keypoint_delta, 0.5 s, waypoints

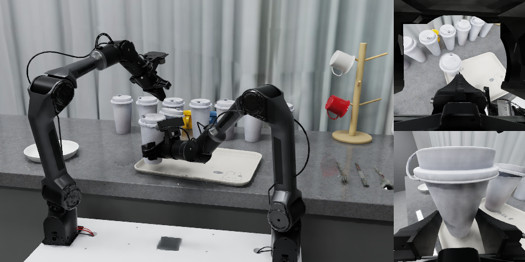R -134 431 1212, -63 18 76, 77 1 64, 67. L -115 284 1294, 45 72 53, 76 0 -65, 0. Camera 513, 0 30 95, 100 0 0

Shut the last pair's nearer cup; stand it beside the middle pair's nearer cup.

R583479518515493522517493505 L526533569495491517493492514
